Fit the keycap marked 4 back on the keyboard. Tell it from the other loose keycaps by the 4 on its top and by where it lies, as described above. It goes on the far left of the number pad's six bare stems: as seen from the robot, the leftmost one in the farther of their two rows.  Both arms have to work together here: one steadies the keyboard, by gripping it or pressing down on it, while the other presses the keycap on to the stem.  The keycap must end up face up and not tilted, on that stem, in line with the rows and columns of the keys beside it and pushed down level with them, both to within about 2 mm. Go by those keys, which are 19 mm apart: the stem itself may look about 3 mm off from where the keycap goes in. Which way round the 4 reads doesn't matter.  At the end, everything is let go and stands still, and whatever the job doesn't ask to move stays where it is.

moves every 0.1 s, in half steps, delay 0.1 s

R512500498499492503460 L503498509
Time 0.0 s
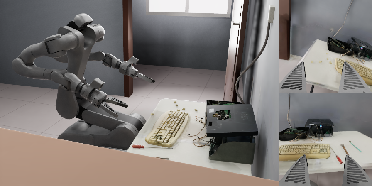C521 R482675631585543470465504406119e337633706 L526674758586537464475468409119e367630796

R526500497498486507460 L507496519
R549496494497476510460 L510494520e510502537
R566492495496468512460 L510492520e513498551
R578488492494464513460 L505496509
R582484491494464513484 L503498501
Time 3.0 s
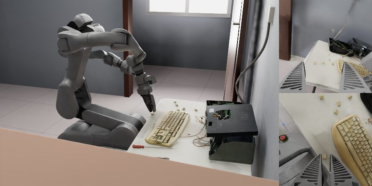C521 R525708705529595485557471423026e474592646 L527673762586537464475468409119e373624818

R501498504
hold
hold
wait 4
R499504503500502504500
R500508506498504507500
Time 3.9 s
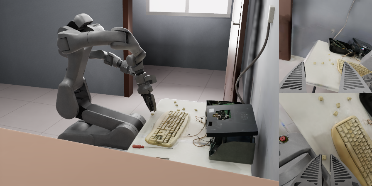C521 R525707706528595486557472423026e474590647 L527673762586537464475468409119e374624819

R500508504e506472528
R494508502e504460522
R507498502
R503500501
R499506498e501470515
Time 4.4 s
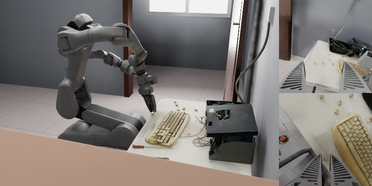C521 R525709706526595484557472422026e475585651 L527673762586537464475468409119e374624819

R499506498e501462519
R503498503
R501502502
R497508499
R497510499e500484511
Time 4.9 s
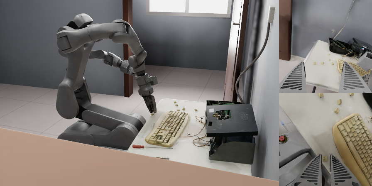C521 R525710706526595484556472422026e475581654 L527673762586537464475468409119e374624819

R498506501e500484511
R501498504
R499498503
hold
hold
R497500503
R497500503
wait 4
R500504500
R500508500
R500506500500500500495
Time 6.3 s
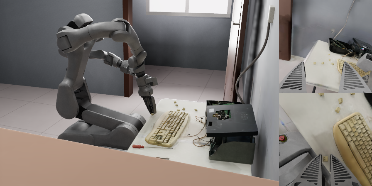C521 R524712706526595485557472422026e475580655 L527673762586537464475468409119e374624819

R499504498500500500495
R501504497499500498494
R501504497500500500494
R500504496500500500494
R502502493498500501494
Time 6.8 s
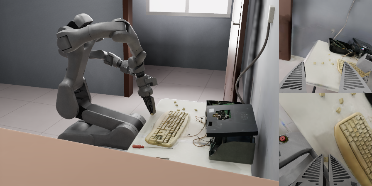C521 R524712706526595485556473422014e475580655 L527673762586537464475468409119e374624819

R500502494498500501495
R500504494498500501495
R498504494498500501495
R498504494498500501495
R498504494500500500507
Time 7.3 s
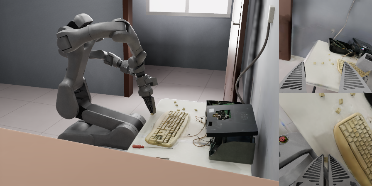C521 R525712707526595485556472422012e475580655 L527673762586537464475468409119e374624819

R498504494
R500502494
R500502494
R500504496
R502502495
R502502495
R502502493
R502490493
R502476495
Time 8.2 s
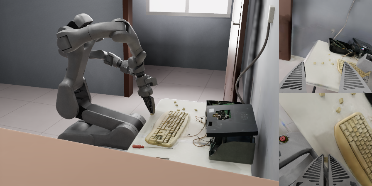C521 R524712706526595485556473422012e475579654 L527673762586537464475468409119e375625820

R502452489499506498500 L504506483503504501460
R501436480501512497500 L509512467506508500460
R509430450506522493500 L514518439511516500460
R516432422510530492500e462428437 L519524425513520501460e575564536
R518456399510534492500e456440429 L522524417513520501460e591572532
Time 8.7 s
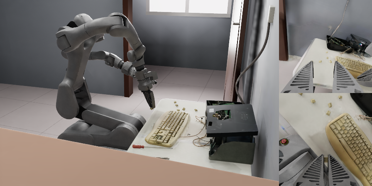C521 R524698698526596486544475414012e470571646 L530678753582541459468474409043e383632823

R522476392509534490500 L524524414513522501460
R516492389512534491500 L524522414515522501473
R514496388512534491500 L524522414515522499493
R516496387512534491500 L524520416515522499500
R515496390512534491500 L526522422515520501500
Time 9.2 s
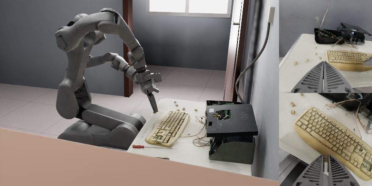C521 R527696670528595486515481403012e458565627 L534686733573548451452484414000e407649825

R515496390510534492500 L528520419515520499500
R515496390510534492500 L528520419515520499500
R516496389512534491500 L529522423515520499500
R518496387511534489500 L529520423515520499500
R519500384509534490500 L528528427515520499500
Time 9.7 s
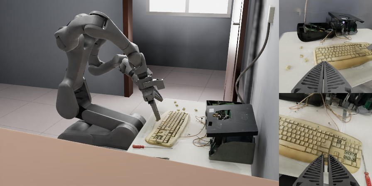C521 R530696643530594486485491402012e445568612 L539693712562556445438493422000e431660819

R518504387510534492500 L528536432513518500500
R514514407508526493500 L523540453508510499500
R508526429507518495500 L517538472e539494501
R502534461504510499500 L510530486e521490509
R499534479 L507522497
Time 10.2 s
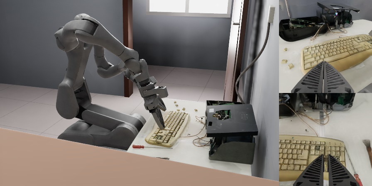C521 R532699623532594486465498406012e436572606 L543703702558559444432498427000e446662815

R497522493 L504510499
R498512494e499514496
R498504494e496510495
R496504495
R494506496
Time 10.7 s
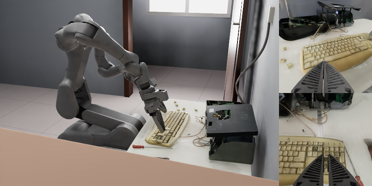C521 R533702623533593486464499407012e436575605 L543704702558559444432498427000e447662816

R494506496
R497504497
R497504497
R497504497
R496504495
R496504495
R497502497
R497502497
R497502499
R497502499
R497502497
R497502497
R497502499
R497502499
R497502497
R497502497
R497502499
R497502499
R497502497
R497502497
R497508497497500499500 L500504500
R497512497 L502508499
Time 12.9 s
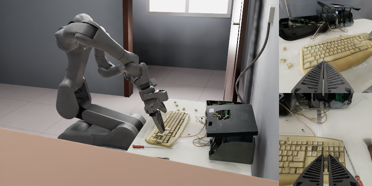C521 R533702623533593486465498406012e436575605 L543705701558559444432498427000e447662816

R497514499499500498500 L502508499
R497512497 L500506500
R497512497 L500506500
R497508497 L500506500
R497506497 L498506501
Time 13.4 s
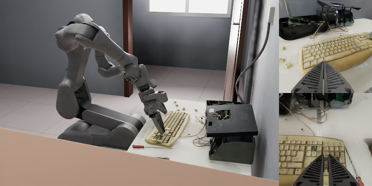C521 R532704623534593486465498406012e436576605 L544706701558559444432498427000e447662816

R499504496 L498504501
R499504498 L496506501
R499504498 L499504503
R499504498 L498504501
R499504496
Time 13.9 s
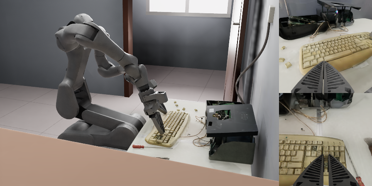C521 R532704623534593486465498406012e436576605 L543707701558559444432498427000e447662816

R499502496
hold
hold
R499502496
R499502496
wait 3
R500504500
R503508501
R501508502
hold
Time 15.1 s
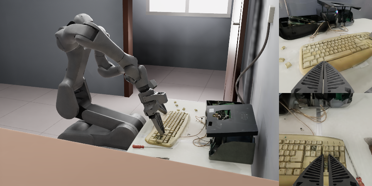C521 R532705622533593486465498406012e436577605 L543707701558559444432498427000e447662816

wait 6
R500504500
R502508499
R500506500
hold
hold
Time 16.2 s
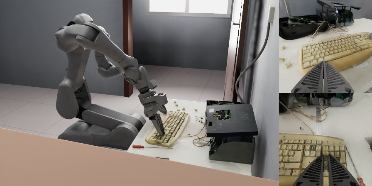C521 R532706622534593485465498406012e437578605 L543707701558559444432498427000e447662816

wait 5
R500500500500500500514
R500500500500500500508
hold
hold
hold
hold
R498494501
R499488503
R501490502
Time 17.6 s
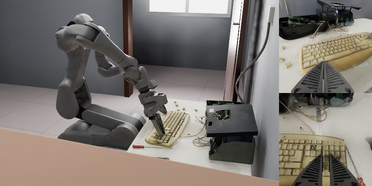C521 R532706623534593486465498406020e437577605 L543707701558559444432498427000e447662816

R500496500
R498498501
hold
hold
hold
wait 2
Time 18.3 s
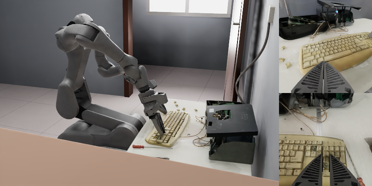C521 R532705623534593486465498406020e437577605 L543707701558559444432498427000e447662816

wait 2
R500500500500500500486
R500500500500500500486
hold
R500500500500500500505
R500500500500500500505
R500500500500500500505
R497502499500500500505
hold
R499504498
R499506498
R499506498
R499506498
R499508498
R499508498
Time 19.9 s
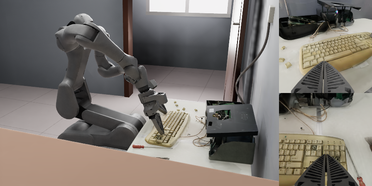C521 R532706623533593486465498406001e437577605 L543707701558559444432498427000e447662816

R501508497
R501508497
R501508497
R500500500
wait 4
R500488500 L497488503
R498476501 L495474504
R492456501500500500538 L487454511500500500540
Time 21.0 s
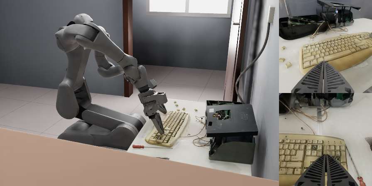C521 R532704623534593486465498406001e436576605 L543705702558559444432498427000e446662816

R486442503500500500538 L478440517500500500540
R486450503500500500520 L477452517500500500528
R488464502 L476470515500500500505
R492482501 L485488510
R496494500 L491498505e503494509
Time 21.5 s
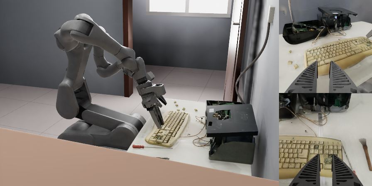C521 R530694624534593486465499406038e432571604 L539694705559559444432499427039e444662817

R495502498 L497502503e507494508
R495502498
R495502498
R496502500
R496502500
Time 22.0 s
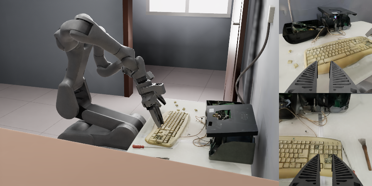C521 R530693624534593486465499406038e431571604 L538694705558559444432499427039e444661818

R497502497
R497502497
R497502499
R497502499
R497502497
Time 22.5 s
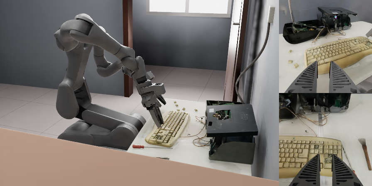C521 R530693624534593486465499406038e431571604 L539694705558559444432498427039e444661818

R497502497
R497502499
R497502499
R497502497
R497502497
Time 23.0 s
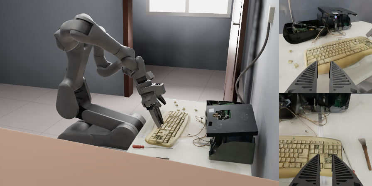C521 R530693624534593486465499406038e431571604 L539694705558559444432498427039e444661818

R497502499
R497502499
R497502497
R497502497
R497502499
R497502499
R497502497
R497502497
R497502499
R497502499
R497502499
R497502497
R497502497
done
